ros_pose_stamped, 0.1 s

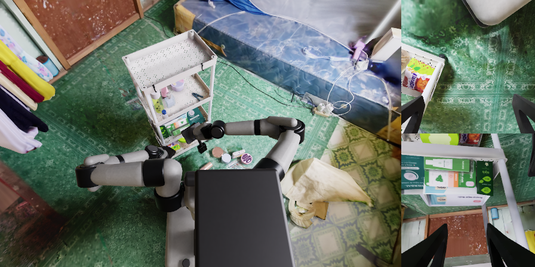R 353 115 512, 47 44 -76, -64 77 5, 41. L 245 241 358, 1 3 -100, -83 55 1, 89. Camera -161 43 1494, 46 0 -89, 0 -100 0
right_pose: {position: {x: 0.3530, y: 0.1153, z: 0.5115}, orientation: {x: -0.311, y: 0.886, z: 0.141, w: 0.314}}
right_gripper: {position: 0.0408}
left_pose: {position: {x: 0.2453, y: 0.2406, z: 0.3582}, orientation: {x: -0.473, y: 0.881, z: 0.011, w: 0.011}}
left_gripper: {position: 0.0893}

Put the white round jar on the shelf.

right_pose: {position: {x: 0.3564, y: 0.0961, z: 0.4824}, orientation: {x: -0.286, y: 0.900, z: 0.132, w: 0.303}}
right_gripper: {position: 0.0414}
left_pose: {position: {x: 0.2452, y: 0.2404, z: 0.3585}, orientation: {x: -0.473, y: 0.881, z: 0.012, w: 0.011}}
